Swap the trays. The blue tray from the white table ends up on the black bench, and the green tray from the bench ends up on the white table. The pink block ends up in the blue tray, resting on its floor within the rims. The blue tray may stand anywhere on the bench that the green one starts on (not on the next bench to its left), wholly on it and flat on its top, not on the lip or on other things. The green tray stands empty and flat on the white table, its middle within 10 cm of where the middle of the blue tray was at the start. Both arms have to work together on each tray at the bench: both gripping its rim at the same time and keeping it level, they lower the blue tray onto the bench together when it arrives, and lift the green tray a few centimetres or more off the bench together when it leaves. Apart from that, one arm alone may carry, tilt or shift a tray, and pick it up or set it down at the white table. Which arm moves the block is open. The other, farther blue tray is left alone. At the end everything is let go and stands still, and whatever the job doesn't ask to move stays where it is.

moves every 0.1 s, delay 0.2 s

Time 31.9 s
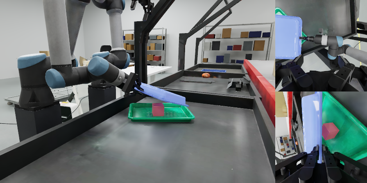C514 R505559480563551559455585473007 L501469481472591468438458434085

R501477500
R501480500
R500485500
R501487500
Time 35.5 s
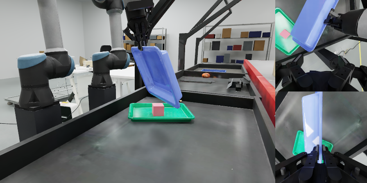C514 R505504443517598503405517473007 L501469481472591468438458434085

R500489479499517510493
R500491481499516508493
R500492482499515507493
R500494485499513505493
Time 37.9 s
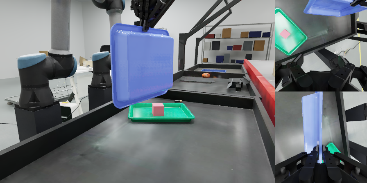C514 R504489415484598512429480568007 L501469481472591468438458434085

R501499491503512504493
R500499491504512503493
R500498491504512503493
R500499492504511503493
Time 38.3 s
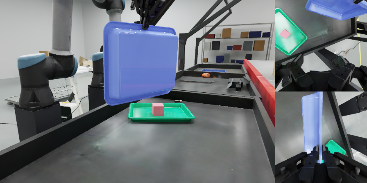C514 R505487412482597519443474578007 L501469481472591468438458434085

R500499492504511503493
R500499491505512503493
R500499492505511503493
R500499493505511503493
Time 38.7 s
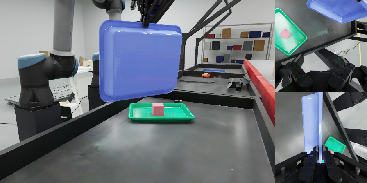C514 R504486409483595527455468584007 L501469481472591468438458434085

R500499494505510503493
R500500495505508502493
R500500495505507502493
R500500495504508502493
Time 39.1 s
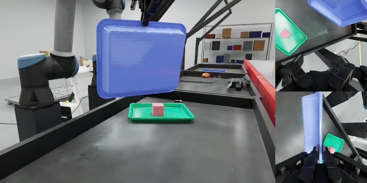C514 R505485407484593534466462586007 L501469481472591468438458434085

R500500495504508502493
R500500496504507502493
R500501496504506502493
R500499495506510502493
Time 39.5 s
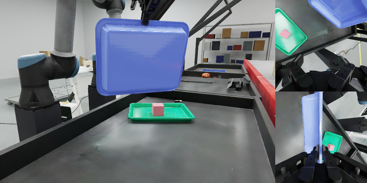C514 R505485406486590540474457587007 L501469481472591468438458434085

R500499494509514502493
R501497494510515502493
R501498496510513502493
R501499497508510502493
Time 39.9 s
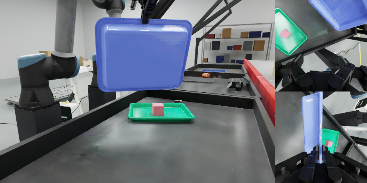C514 R505483405490586550488449585007 L501469481472591468438458434085

R500500498507508501493
R500501498504504501493
hold
R499502499
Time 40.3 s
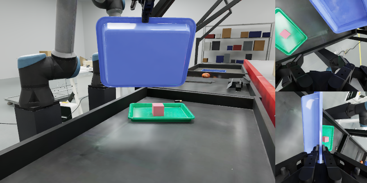C514 R505482405495581558497442581007 L501469481472591468438458434085

R499502499
R499502499
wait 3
L499501500
L494502500500502503500
L487505501500505505500
L479507501499508509500
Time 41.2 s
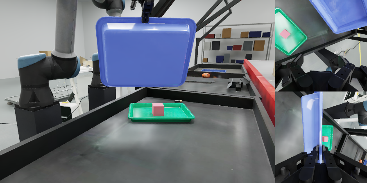C514 R505483404495581558497442581007 L500469481472591469438458434085

L473510502499509511500
L467510503498511515500
L463510503498512517500
L459508503497513520500
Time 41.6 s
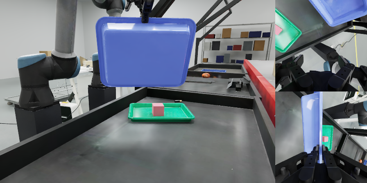C514 R505483404495581558497442581007 L491472481457586471437449442085

L457505502496512522500
L456501502494511524500
L457497499491509525500
L460494497490507526500
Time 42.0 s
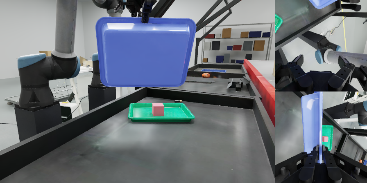C514 R505483404495581558497442581007 L478473482436572475443433453085

L464490493489504527500
L470487490488500528500
L477486485487496528500
L485486481486492526500
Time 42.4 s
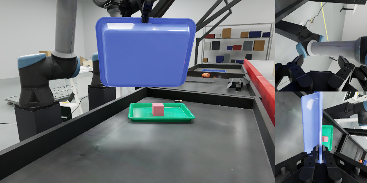C514 R505483404495581558497442581007 L463469481412540473469410468085

L494488476487487524500
L503492473488483522500
L512498470489479519500
L521504469491476516500
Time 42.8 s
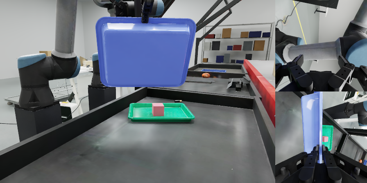C514 R505483404495581558497442581007 L459464473410506456502402483085

L528512469493473512500
L534520471496472509500
L538529473499471504500
L541536477502471501500
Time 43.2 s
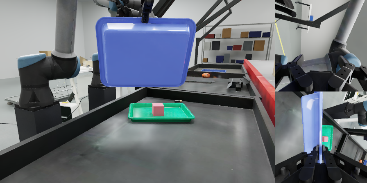C514 R505483404495581558497442581007 L466466464426488434520402495085

L542543483505471498500
L543548489507472496500
L542551495509473494500
L540553500511475492500
